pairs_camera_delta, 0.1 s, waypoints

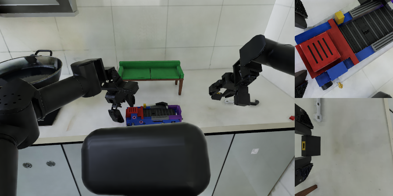R 344 -16 893, -11 40 91, -99 -14 -6, 43. L -88 83 862, 32 72 61, -42 69 -59, 79. Camera 562, 0 -83 -55

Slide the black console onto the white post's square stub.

R: position x=-20 y=-14 z=-33 rotation rx=+1.5 ry=+0.0 rz=+12.8 grip=-43 | L: position x=+0 y=+0 z=+0 rotation rx=+0.0 ry=+0.1 rz=-0.2 grip=+1
